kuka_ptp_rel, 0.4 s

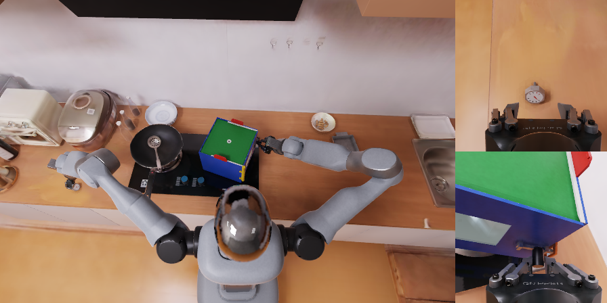R joints -121 -44 65 112 72 -18 0, 550 -137 129, 56 39 -73, 82 -35 45, 18. L joints 119 46 14 -64 148 25 -14, 364 853 87, 9 47 -88, 99 -17 1, 61. Camera -138 24 1257, 49 1 -87, -2 -100 -2

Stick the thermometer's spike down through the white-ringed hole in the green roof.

R: GRIP(0.0)
L: PTP_REL {A1 0.29, A2 -0.19, A3 -0.03, A4 0.19, A5 -0.12, A6 0.00, A7 0.11}
L: GRIP(61.7)
